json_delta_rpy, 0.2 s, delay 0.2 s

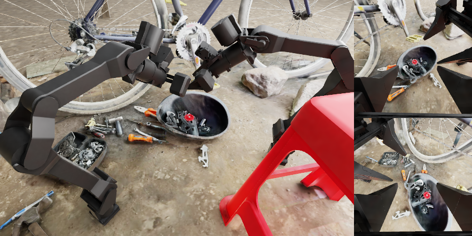R 212 -40 287, 46 60 -65, 80 -60 1, 86. L 208 41 291, 46 -61 -65, -80 -60 0, 86. Camera -340 211 632, 72 -25 -65, -33 -94 0

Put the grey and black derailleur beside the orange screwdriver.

{"right": {"position": {"x": -30.8, "y": -41.2, "z": 7.7}, "rotation": {"roll": -1.9, "pitch": 1.3, "yaw": 0.0}}}
